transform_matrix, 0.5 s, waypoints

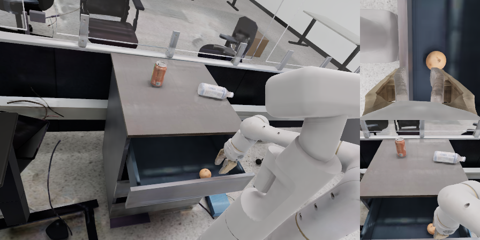R 287 -88 -75, 0 15 -99, 100 1 0, 35. Camera -208 510 700, 65 -41 -64, -29 -91 29
matrix: -0.011 1.000 0.002 0.287 0.988 0.010 0.154 -0.088 0.154 0.004 -0.988 -0.075; gripper: 0.035

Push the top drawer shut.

matrix: -0.006 1.000 0.008 0.254 0.997 0.006 0.072 -0.092 0.072 0.008 -0.997 -0.073; gripper: 0.032
